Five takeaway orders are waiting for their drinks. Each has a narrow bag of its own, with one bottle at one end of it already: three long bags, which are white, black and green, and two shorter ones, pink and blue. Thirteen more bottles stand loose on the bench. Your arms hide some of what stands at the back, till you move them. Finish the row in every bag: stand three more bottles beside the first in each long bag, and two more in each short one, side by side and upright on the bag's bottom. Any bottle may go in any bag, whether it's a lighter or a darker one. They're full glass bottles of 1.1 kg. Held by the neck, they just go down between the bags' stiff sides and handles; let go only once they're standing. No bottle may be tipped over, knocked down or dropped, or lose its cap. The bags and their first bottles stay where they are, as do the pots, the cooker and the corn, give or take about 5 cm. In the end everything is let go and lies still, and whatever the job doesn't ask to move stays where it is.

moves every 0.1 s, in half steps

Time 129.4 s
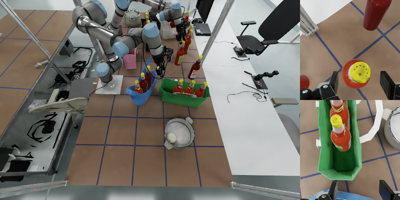C559 R525660400529595492476500403065 L582684526536589471437500422065

L508550492
L508550492
L506540494
L506540494
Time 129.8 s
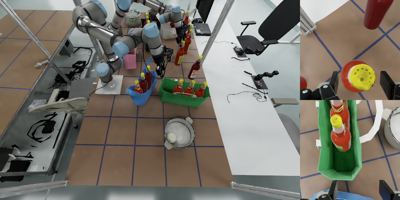C559 R525660400529595492476500403065 L583690525536589471437500422065

L506542494
L504536494
L504532496
L502526496
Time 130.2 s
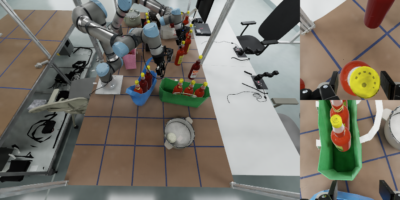C559 R525660400529595492476500403065 L584694524536589471437500422065

L500518498500500502460
L500512498500500502460
L498506498500500502460
L498504498
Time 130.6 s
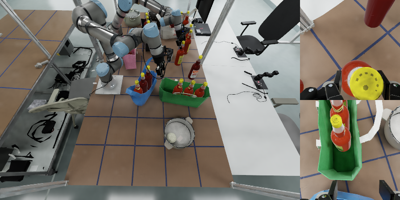C559 R525660400529595492476500403065 L584696524536589471437500422048

L498502498500500500460
L500500498500500500460
L500500500500500500462
L500500500500500500462
